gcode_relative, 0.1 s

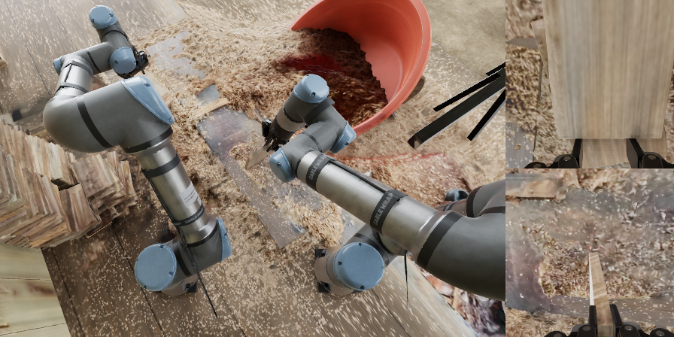R 389 -44 166, 1 31 -95, -81 -56 -19, 15. L 761 491 123, 19 9 -98, -70 71 -7, 44. Camera -43 -2 949, 41 1 -91, 0 -100 -2

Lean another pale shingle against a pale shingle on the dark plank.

T1 G91 G1 X0.0 Y0.0 Z0.0 A0.0 B0.0 C0.0 S0.3
T2 G91 G1 X0.5 Y0.7 Z6.1 A0.0 B0.0 C0.0 S43.4
